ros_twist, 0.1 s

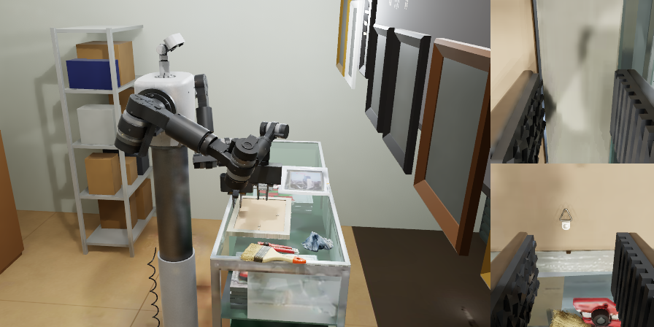R 423 -174 148, -1 -1 -100, 100 -5 -1, 28. L 299 -16 33, 1 -1 -100, -100 2 -1, 24. Camera 511 -1779 877, -9 93 -34, 100 10 0

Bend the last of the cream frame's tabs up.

right_twist: {linear: {x: -0.045, y: -0.010, z: 0.049}, angular: {x: -0.03, y: -0.02, z: -0.05}}
right_gripper: {position: 0.028}
left_twist: {linear: {x: 0.000, y: 0.000, z: 0.000}, angular: {x: 0.00, y: 0.00, z: 0.00}}
left_gripper: {position: 0.000}
